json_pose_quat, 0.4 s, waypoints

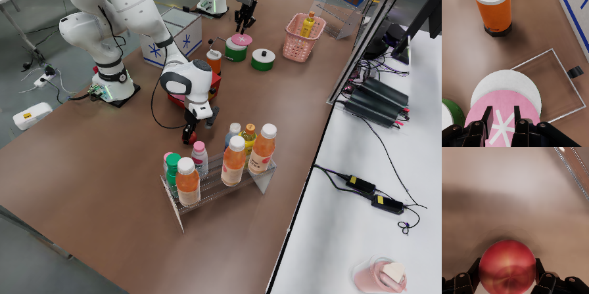R 468 -608 25, -9 -20 -97, 22 -96 18, 66. L 360 120 153, -10 -40 -91, -97 23 0, 30. Camera 867 -1152 877, -24 54 -81, 88 47 5
{"right": {"position": [0.468, -0.608, 0.025], "rotation": [0.097, 0.988, 0.105, -0.057], "gripper": 0.066}, "left": {"position": [0.360, 0.120, 0.153], "rotation": [0.167, 0.605, -0.767, 0.132], "gripper": 0.030}}

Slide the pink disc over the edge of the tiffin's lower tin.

{"right": {"rotation": [0.097, 0.988, 0.106, -0.057], "gripper": 0.032}, "left": {"position": [0.361, 0.119, 0.154], "rotation": [0.168, 0.605, -0.767, 0.132]}}
